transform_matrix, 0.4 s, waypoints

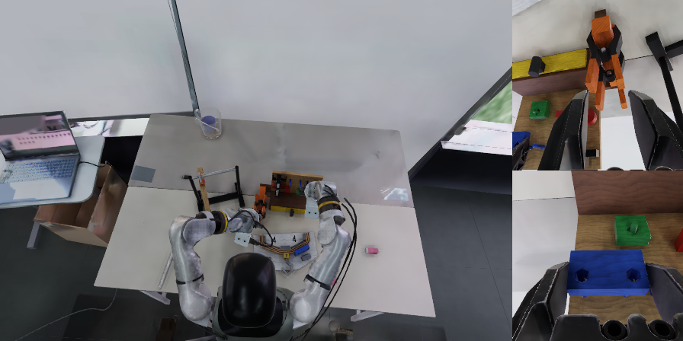R 414 -199 160, 48 -5 -87, 10 99 0, 56. L 312 5 150, 48 -16 -86, 33 94 1, 28. Camera -90 -17 1136, 51 2 -86, 4 -100 0
right matrix: -0.870 0.102 0.482 0.414 0.089 0.995 -0.049 -0.199 -0.484 0.000 -0.875 0.160; gripper: 0.056
left matrix: -0.814 0.328 0.480 0.312 0.287 0.944 -0.160 0.005 -0.506 0.007 -0.863 0.150; gripper: 0.028

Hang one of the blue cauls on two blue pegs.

right matrix: -0.870 0.103 0.482 0.416 0.092 0.995 -0.047 -0.199 -0.485 0.003 -0.875 0.160; gripper: 0.014
left matrix: -0.814 0.328 0.480 0.312 0.286 0.945 -0.161 0.005 -0.506 0.007 -0.862 0.150
